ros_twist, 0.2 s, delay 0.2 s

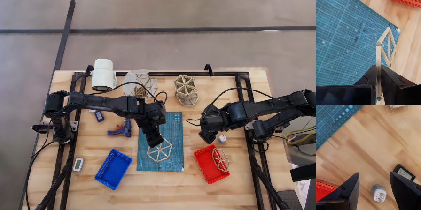R 15 -222 161, 29 14 -95, 69 -71 10, 34. L -38 25 129, -34 -39 -86, -81 -34 48, 4. Camera -305 15 1054, 42 0 -91, -1 -100 0

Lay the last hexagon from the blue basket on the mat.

right_twist: {linear: {x: -0.118, y: -0.036, z: -0.004}, angular: {x: -0.06, y: -0.04, z: -0.24}}
right_gripper: {position: 0.035}
left_twist: {linear: {x: 0.032, y: -0.057, z: -0.115}, angular: {x: -0.10, y: 0.17, z: -0.18}}
left_gripper: {position: 0.000}
